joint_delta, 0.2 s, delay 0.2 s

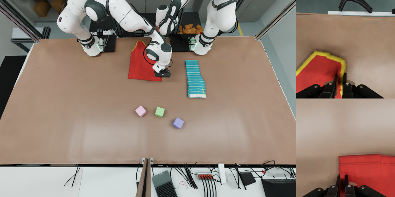R joints 72 51 -9 -83 9 134 63, 285 132 16, 0 0 -100, -4 -100 0, 10. L joints -74 17 -22 -151 31 166 54, -81 118 17, 0 0 -100, -2 100 0, 12. Camera 824 29 937, -33 -2 -94, 0 100 -2

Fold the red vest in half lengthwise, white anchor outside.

R503475496487497488501490 L529475461496457478534488
